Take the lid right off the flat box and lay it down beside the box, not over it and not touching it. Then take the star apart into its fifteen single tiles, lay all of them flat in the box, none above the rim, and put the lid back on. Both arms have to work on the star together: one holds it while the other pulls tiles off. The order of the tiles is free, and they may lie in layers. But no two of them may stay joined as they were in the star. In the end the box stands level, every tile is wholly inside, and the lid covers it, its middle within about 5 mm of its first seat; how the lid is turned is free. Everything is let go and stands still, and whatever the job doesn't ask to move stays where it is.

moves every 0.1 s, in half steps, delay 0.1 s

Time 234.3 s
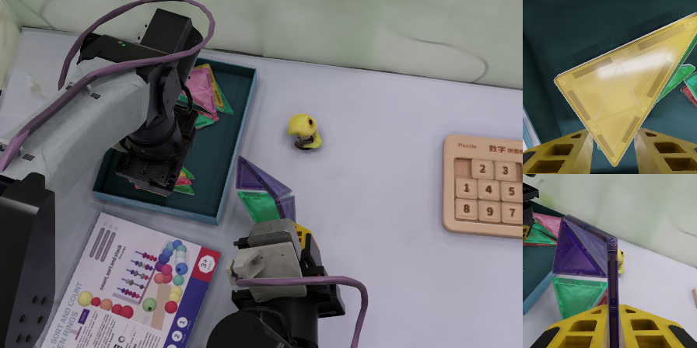C569 R509671300503530595595469507005 L470696326500600500531500595028

L500502498500500500510
hold
hold
hold
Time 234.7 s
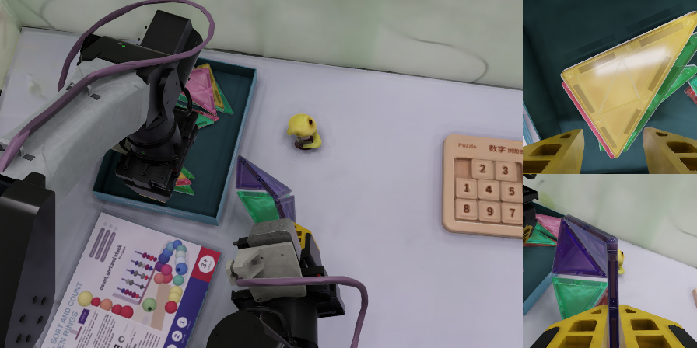C569 R509671300503530595595469507005 L470697325499600499531501595039

L500486502
L500474502
L502458500
L503440504
L507430503505506493493
L510426500508510486493
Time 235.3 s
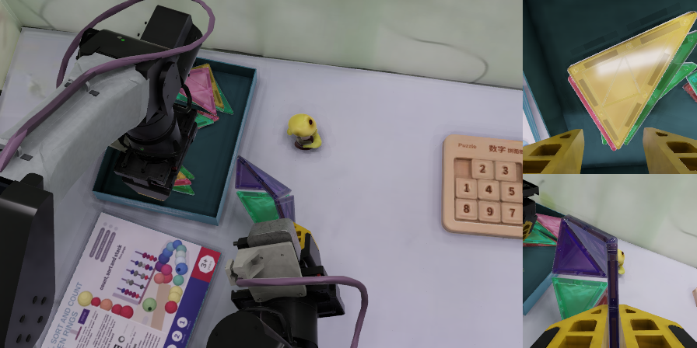C569 R509671300503530595595469507005 L470694325499600498531502595037

L522414488510520476500
L535400481514528467500
L548392476517534460500
L556390473516538456500
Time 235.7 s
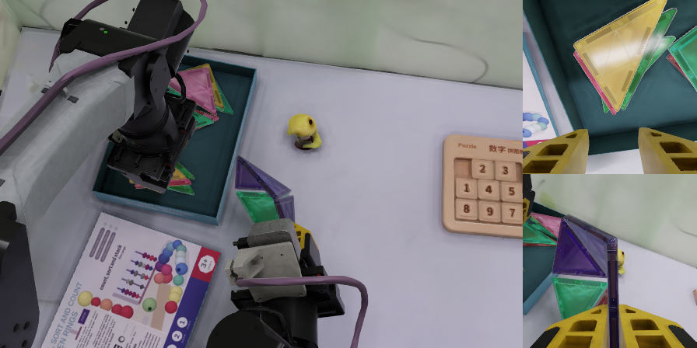C569 R509671300503530595595469507005 L473682324509600503539494592032

L563396467516540454500
L568400464516542454500
L576402461517544454500
L579402458519544451500
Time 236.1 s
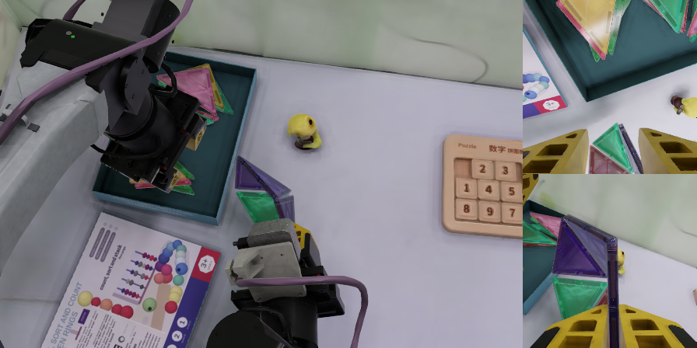C569 R509671300503530595595469507005 L479671319528596505550481584032

L578416462518540456500
L569432468515534462500
L559448476512528469500
L549458480513522473500
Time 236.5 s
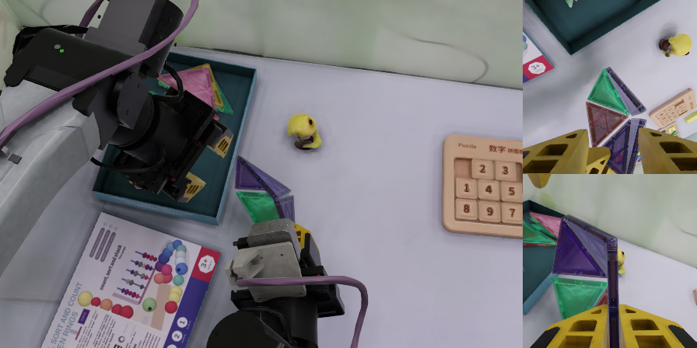C569 R509671300503530595595469507005 L487664314542591504558470576032

L542460486513518475500
L538466488514516477500
L537472493514516479500
L535480493512516479500
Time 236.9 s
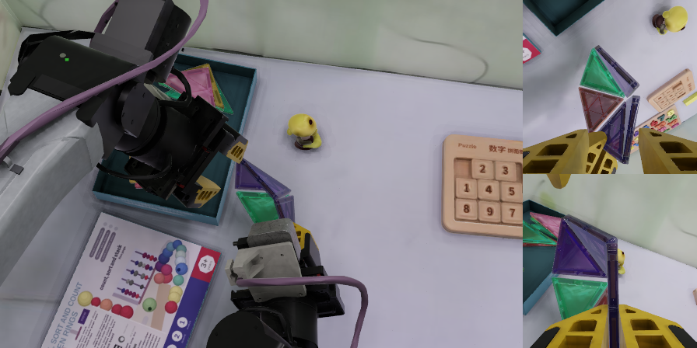C569 R509671300503530595595469507005 L491663312548588503560465572032

L534482495512516479500
L532478496513514481500
L528474499513514483500
L524472497513512485500
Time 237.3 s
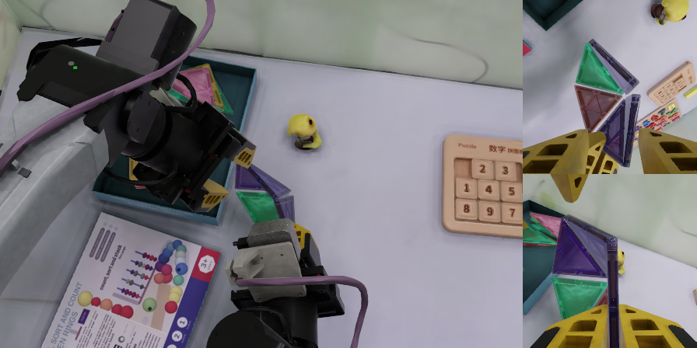C569 R509671300503530595595469507005 L493664312551586502560463570032

L520472498511510486500
L518474499512508488500
L518472497510508488500
L518472497510508488500
